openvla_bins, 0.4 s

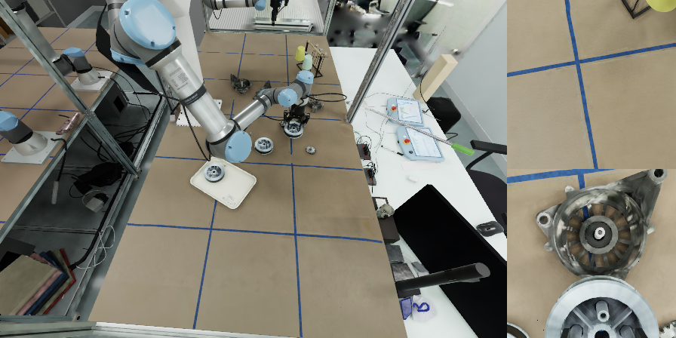R 235 -247 1244, 0 57 83, 98 17 -11, 63. L 162 -1144 1697, 1 56 83, -23 81 -54, 87. Camera 1004, 1 -57 -82

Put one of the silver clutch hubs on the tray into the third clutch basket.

128 128 128 128 128 128 65 128 128 128 128 128 128 253
